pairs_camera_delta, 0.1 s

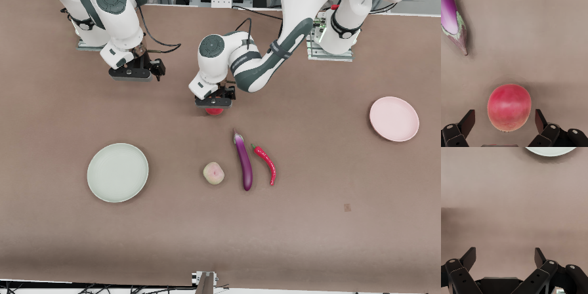R -264 -242 987, -2 31 95, -100 -4 0, 89. L -19 -176 1085, 1 30 95, -100 -3 2, 89. Camera 1048, 2 -31 -95

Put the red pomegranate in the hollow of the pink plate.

R: position x=+1 y=+1 z=-1 rotation rx=+0.1 ry=+0.0 rz=+0.0 | L: position x=-6 y=+9 z=+23 rotation rx=-0.4 ry=-1.1 rz=+0.3
